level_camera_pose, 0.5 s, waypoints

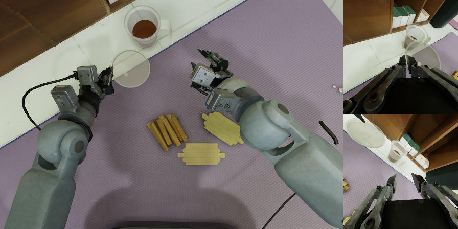R 72 658 209, -38 64 67, 39 -55 74, 42. L -183 709 190, 17 67 72, 97 -24 -1, 6. Camera 879, 0 100 7, 100 0 0
R518664302462564567539445574042 L454677298517567572597476499006

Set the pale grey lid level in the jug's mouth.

L460679326510568573598480506000
